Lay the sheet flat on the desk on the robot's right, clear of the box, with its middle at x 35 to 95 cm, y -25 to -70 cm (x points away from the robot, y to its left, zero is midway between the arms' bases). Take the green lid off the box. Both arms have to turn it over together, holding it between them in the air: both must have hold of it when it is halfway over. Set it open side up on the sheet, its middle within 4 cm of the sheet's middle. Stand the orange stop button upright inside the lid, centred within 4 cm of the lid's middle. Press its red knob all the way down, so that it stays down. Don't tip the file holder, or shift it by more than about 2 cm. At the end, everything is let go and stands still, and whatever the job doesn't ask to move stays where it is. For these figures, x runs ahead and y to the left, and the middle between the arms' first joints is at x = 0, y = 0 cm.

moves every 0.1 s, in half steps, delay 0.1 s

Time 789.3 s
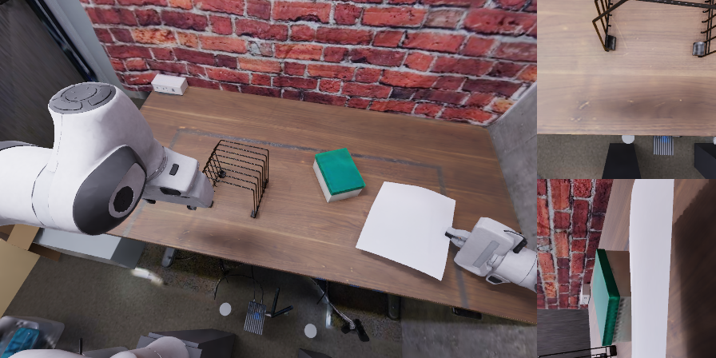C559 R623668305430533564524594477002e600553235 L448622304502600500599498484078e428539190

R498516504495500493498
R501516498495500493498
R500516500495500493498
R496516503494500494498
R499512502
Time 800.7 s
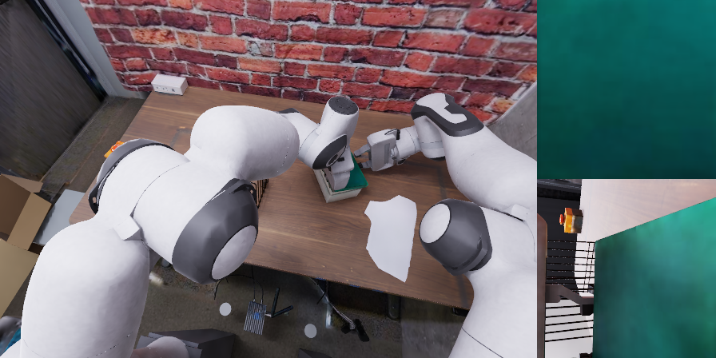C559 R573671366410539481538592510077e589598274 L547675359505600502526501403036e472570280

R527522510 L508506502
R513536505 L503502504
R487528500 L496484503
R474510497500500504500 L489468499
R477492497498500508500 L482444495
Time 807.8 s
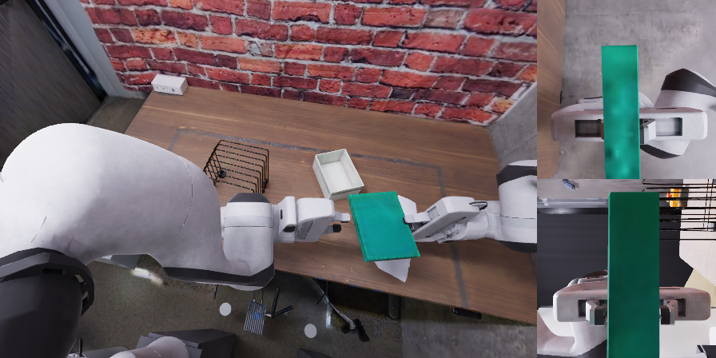C559 R579639301400500497500600500014e593550237 L546640300600501502501400499058e448539253

L522498501
L521500500
L523500499
L521502500
L515500501
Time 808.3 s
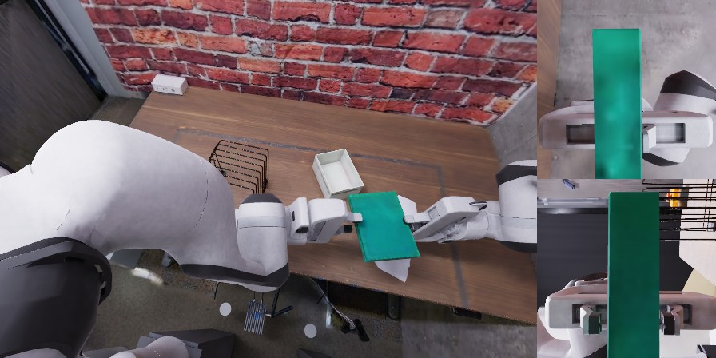C559 R579639301400500497500600500014e593550237 L552640300600500504500400500058e450540256

L515500501
L516500500
L514500499
R500500500499502502505 L509500500
L503502499
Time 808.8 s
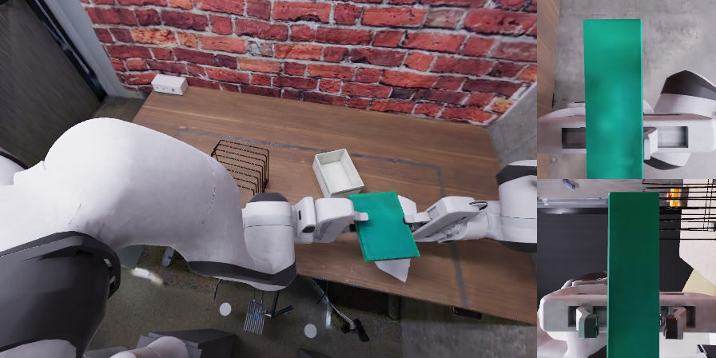C559 R579639301400500497500600500014e593550237 L555639300600500504500400500058e450541257

hold
hold
hold
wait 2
L498500499498500499460
L496500500498500499460
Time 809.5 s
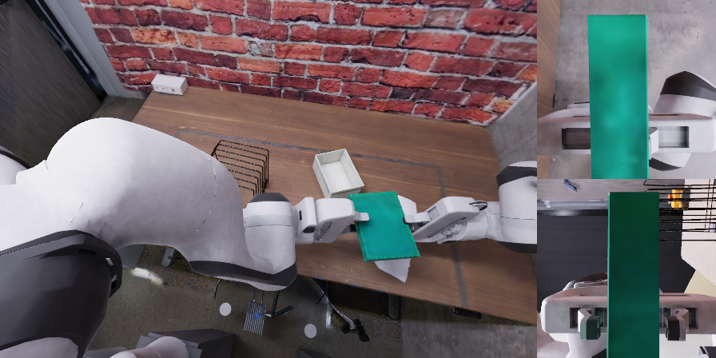C559 R579639301400499497499600499015e593550237 L555640300600501504501400500050e451541257

L496500500500500500467
L498498499500500500488
L498498499500500500495
hold
hold
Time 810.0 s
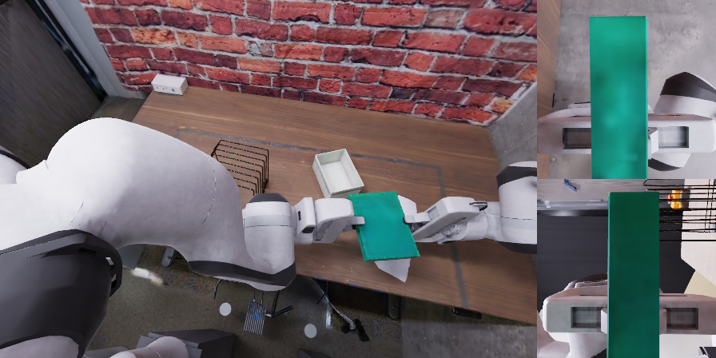C559 R579639301400499497499600499014e593550237 L555640300600500504500400500014e450541257

L498498499500500500505
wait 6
R503502499455500499500 L500500500455500499500
R503502499411500497500 L500500500411500497500
R504500502400498496500 L501498503400500496500
R503500504400498496500 L501498503400500496500
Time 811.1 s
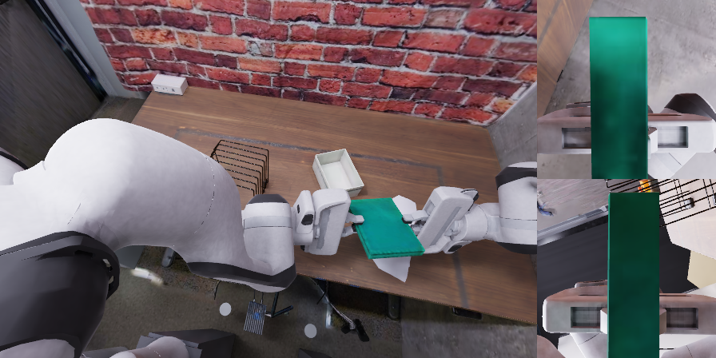C559 R578640300400499497500590457014e592550238 L555640300600500504499410543014e450541257

R503500504399500498500 L501500503397502497500
R504500502399500498500 L501500503399502498500
R504500502399500498500 L501500503399502498500
R504498502400500496500 L499500502399500498500
R504498502399500498500 L499500502399500498500
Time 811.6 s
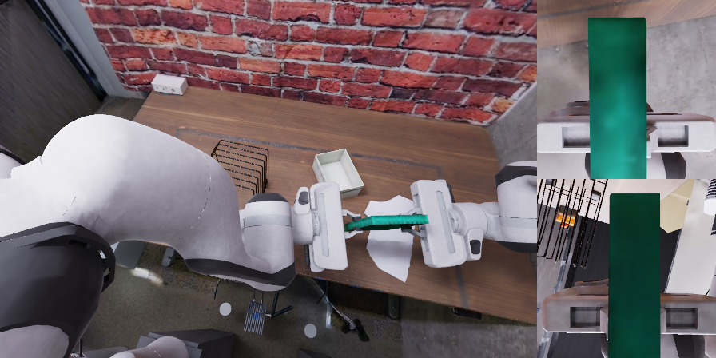C559 R578639300400500497503514401014e590550239 L555640300600500503497485599015e449542259

R504498502399500498500 L499500502397500497500
R503500504400500496500 L501500503400502496500
R503500504400500496500 L501500503400502496500
R503498504399500498500 L501500503400502496500
R504498502399500498500 L500498500399502498500
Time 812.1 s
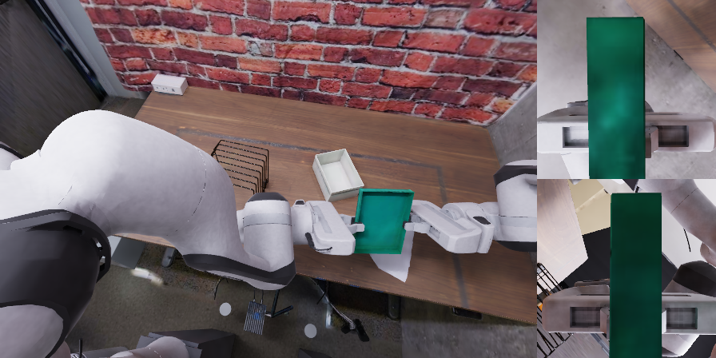C559 R578639300400500497502426433014e588550241 L555640300600500503498574567014e447542261

R504498502399500498500 L500498500399502498500
R503500504399500498500 L500500500399502498500
R503500504445500497500 L502500501445502497500
R504500505489500499500 L502500501489500499500
R504502502
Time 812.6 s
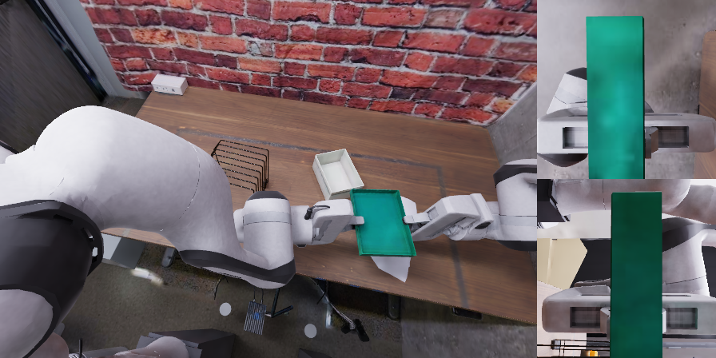C559 R578639301400500497500400501014e586550242 L554639300600500503500600500014e445543262

R504502502
hold
hold
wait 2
L500500500500500500540
L500500500500500500540
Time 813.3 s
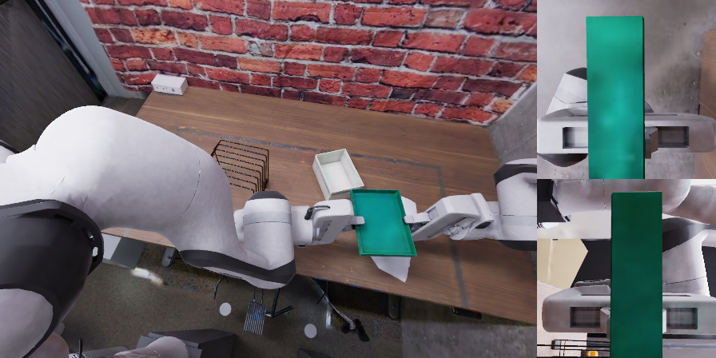C559 R579639301400501497499400500014e586550242 L555639300600500503500600500020e445543262

L500500500500500500540
L502500501500500500531
L502500501500500500517
L502500501500500500506
hold
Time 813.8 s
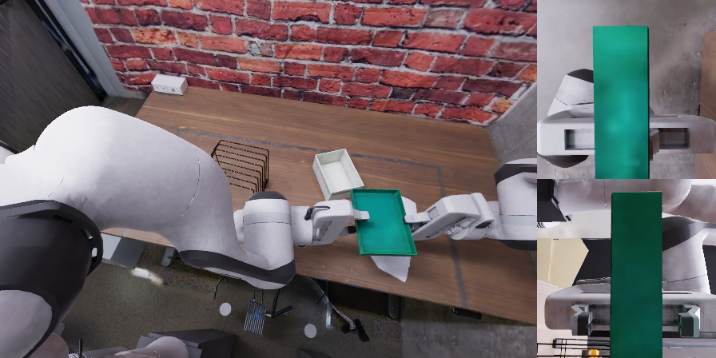C559 R579639301400501497499400501014e587550242 L554639300600500503500600500078e445542261

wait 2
L470500500501502503500
L440500502501502507500
L441498500502502505500
R517504511502494492500 L446494498502504508500
R532508524503490481500 L446496498501506514500
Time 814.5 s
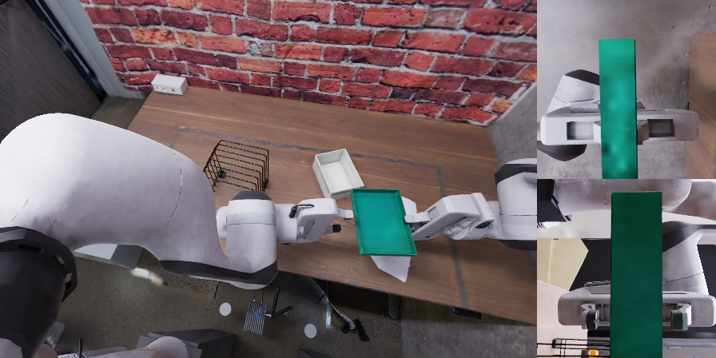C559 R579639301400501496499400500014e586550243 L545639300600504502496600502078e444539254

R538510530503488477500 L431494506500504516500
R531508526503488479500e487510525 L431492501501506514500
R531512522504490480500e484512525 L434496500502508517500
R534512525505488478500 L426496506503508520500
R523506517502492488500 L453492502502504513500
